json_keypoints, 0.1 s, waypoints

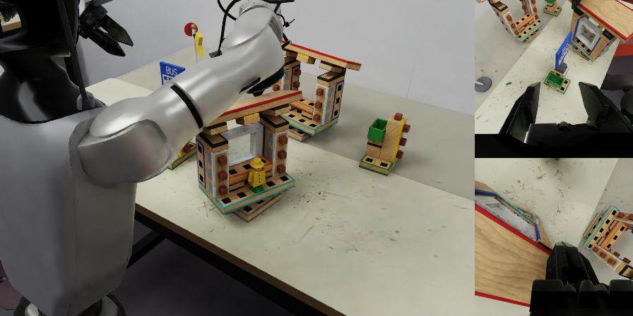R 379 -55 188, 20 16 -97, 91 32 24, 0. L 288 199 251, 40 -64 -65, -86 -51 -3, 49. Camera -253 -467 541, 67 49 -55, 59 -81 0
{"right": {"points": [355.0, -73.5, 303.7, 370.3, -58.0, 185.3, 388.6, -51.5, 190.2]}, "left": {"points": [239.6, 276.1, 329.5, 258.7, 181.8, 250.0, 317.5, 217.1, 251.9]}}

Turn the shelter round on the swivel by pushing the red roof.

{"right": {"points": [359.0, -86.4, 302.2, 374.0, -72.2, 183.5, 392.3, -65.7, 188.3]}, "left": {"points": [239.4, 276.1, 329.2, 257.8, 181.6, 249.6, 317.4, 217.1, 251.5]}}
